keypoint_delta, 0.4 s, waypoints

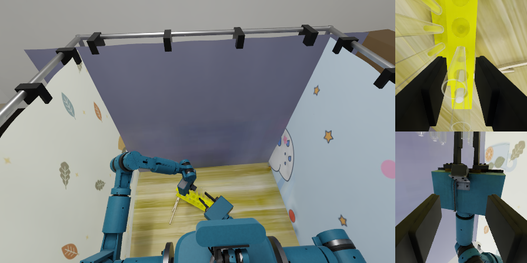R 18 1026 451, -71 1 71, -71 2 -71, 40. L -74 1115 535, 2 100 -1, -48 0 -88, 24. Camera 1258, -1 73 68, 100 2 0

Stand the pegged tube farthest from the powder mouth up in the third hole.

R498499500498499497504499503 L500492500503501504498501496
